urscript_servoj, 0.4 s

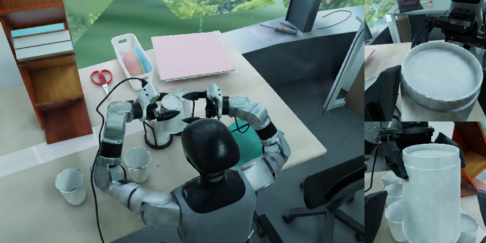R joints -39 -51 -8 -24 65 45 38, 287 -50 277, 37 93 -1, 93 -37 7, 83. L joints -73 42 -13 1 -47 51 -62, 303 -15 296, 3 -98 -20, -100 -2 -7, 63. Camera -391 246 1117, 58 -25 -77, -38 -92 1
servoj([-0.6775, -0.8906, -0.1438, -0.4261, 1.1321, 0.7920, 0.6660]) # right
rq_move(3) # right
servoj([-1.2721, 0.7313, -0.2242, 0.0152, -0.8126, 0.8985, -1.0883]) # left
rq_move(64) # left

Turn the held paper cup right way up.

servoj([-0.7808, -0.8173, -0.0472, -0.4535, 1.1335, 0.8361, 0.5315]) # right
rq_move(2) # right
servoj([-1.2542, 0.7395, -0.1971, -0.0193, -0.8439, 0.9205, -1.0767]) # left
rq_move(96) # left
